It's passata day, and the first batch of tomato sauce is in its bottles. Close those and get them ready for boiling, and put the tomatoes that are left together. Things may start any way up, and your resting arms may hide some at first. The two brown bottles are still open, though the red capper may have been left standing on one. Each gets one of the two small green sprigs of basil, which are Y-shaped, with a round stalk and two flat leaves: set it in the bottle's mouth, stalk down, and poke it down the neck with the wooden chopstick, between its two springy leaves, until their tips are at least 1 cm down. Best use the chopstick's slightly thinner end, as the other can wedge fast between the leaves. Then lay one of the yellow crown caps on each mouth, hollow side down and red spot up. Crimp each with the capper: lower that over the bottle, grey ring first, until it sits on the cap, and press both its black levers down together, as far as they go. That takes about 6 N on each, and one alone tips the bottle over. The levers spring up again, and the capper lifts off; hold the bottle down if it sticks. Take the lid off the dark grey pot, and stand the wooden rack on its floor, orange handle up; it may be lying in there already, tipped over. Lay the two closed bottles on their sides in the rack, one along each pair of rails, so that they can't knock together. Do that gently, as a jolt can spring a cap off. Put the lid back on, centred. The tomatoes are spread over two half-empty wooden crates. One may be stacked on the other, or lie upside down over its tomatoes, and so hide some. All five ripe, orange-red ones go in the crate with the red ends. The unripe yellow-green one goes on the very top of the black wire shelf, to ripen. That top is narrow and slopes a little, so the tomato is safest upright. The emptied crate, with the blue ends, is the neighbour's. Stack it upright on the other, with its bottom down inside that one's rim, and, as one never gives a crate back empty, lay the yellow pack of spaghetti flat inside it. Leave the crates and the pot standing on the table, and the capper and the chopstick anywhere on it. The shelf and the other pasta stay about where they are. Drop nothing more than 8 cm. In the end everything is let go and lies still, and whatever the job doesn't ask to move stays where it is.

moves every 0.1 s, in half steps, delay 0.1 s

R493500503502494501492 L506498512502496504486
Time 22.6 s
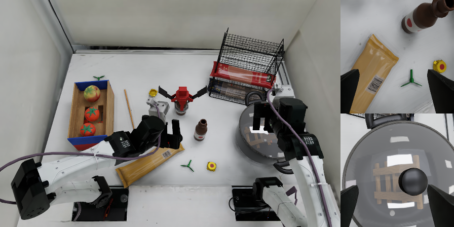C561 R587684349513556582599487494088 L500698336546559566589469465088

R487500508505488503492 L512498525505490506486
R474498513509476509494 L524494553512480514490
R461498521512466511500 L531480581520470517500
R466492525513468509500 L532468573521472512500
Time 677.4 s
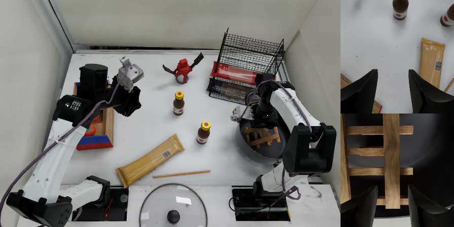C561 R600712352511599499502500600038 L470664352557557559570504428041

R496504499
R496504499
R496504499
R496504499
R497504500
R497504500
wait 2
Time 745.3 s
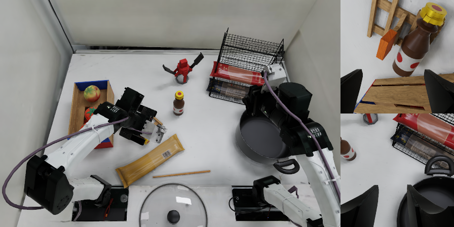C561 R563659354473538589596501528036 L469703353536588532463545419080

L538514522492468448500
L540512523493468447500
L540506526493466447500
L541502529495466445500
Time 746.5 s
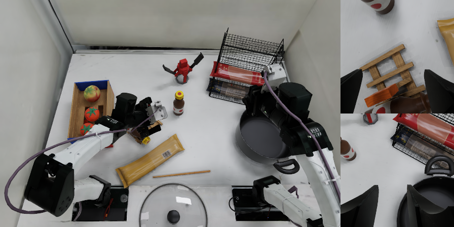C561 R563659354473538589596501528036 L483709359567557548534534412080

L538484536500466444500
L538486536502466445500
L538486536502466445500
L536488540502464448500
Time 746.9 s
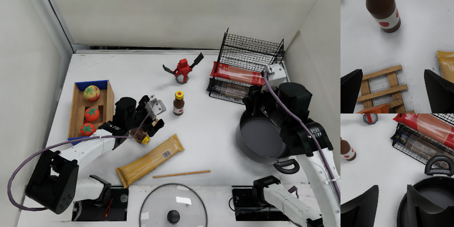C561 R563659354473538589596501528036 L488709362571542557554520418080

L533486543504464449500
L533486547506470460500
L528488547508476471500
L521486544509482480500
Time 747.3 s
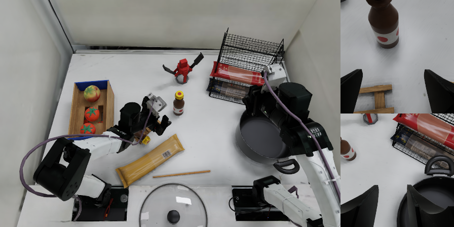C561 R563659354473538589596501528036 L494711365570532564566505425080

L517484541511486484500
L514478539512488486500
L515474538515490489500
L515476535514492490500
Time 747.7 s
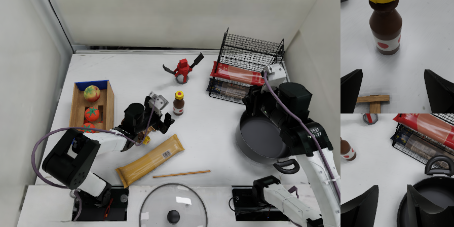C561 R563659354473538589596501528036 L497714368568529567570501428080

L514480532513494492500
L511484532512494494500
L509482529512494494500
L506480523513494495500
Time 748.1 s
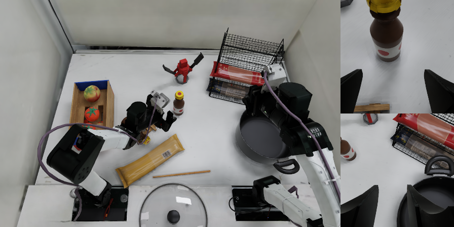C561 R563659354473538589596501528036 L499714370568528568570501429080

L503480519513494495500
L502480518512494496500
L500482517511494495500
L500482517511494495500
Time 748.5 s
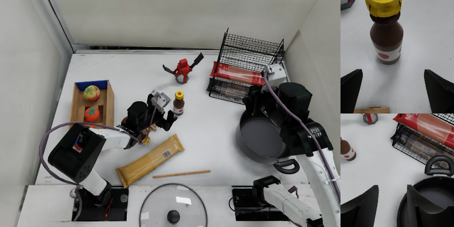C561 R563659354473538589596501528036 L499713371568527568570501429080

L499484519511494495500
L499484519511494495500
L500482517511494495500
L500484517510494497500
L500482517510494497500
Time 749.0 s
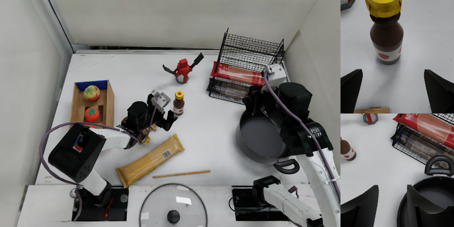C561 R563659354473538589596501528036 L499713371568527568570501429080

L500482517510494497500
L499484516510494497500
L499486516510494497500
L497486515510494497500
L497486515510496497500
L498486513510496497500
L499486516510496497500
L499486516510496497500
L498486513510496497500
L497486515510496497500
L497486515510496497500
L498486513510496497500
L497486515510496497500
L499486516510496497500
L500486514510496497500
L507492522510494497500
L514496532510494497500
L528502544510494497500
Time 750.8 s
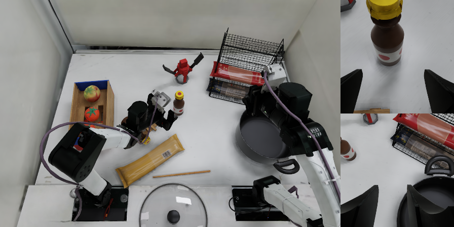C561 R563659354473538589596501528036 L500714372568527568571501429080

L533502550511494495500
L530494545512494494500
L525490542512494494500
L521486539512494494500
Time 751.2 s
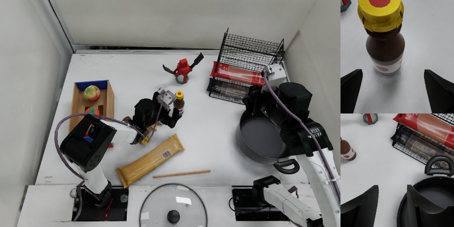C561 R563659354473538589596501528036 L505717376568528568570501429080

L520486538512494494500
L516490533512494494500
L512492528511494495500
L512490528511494495500
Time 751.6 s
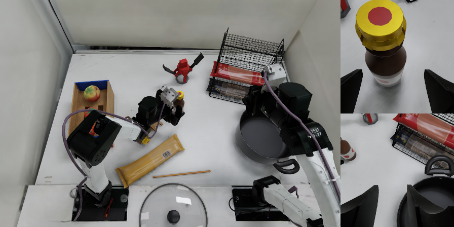C561 R563659354473538589596501528036 L508718379568527568570501429080

L512486528511494495500
L512486528511494495500
L509490526511494495500
L506492523511494495500
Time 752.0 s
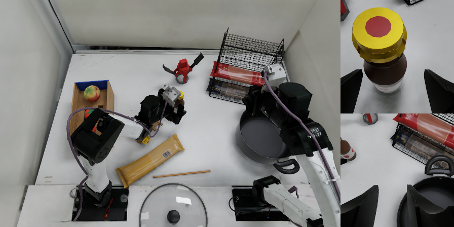C561 R563659354473538589596501528036 L510718381568527568570501429080

L503490519511494495500
L502486518511494495500
L500482517511494495500
L500482517511494495500
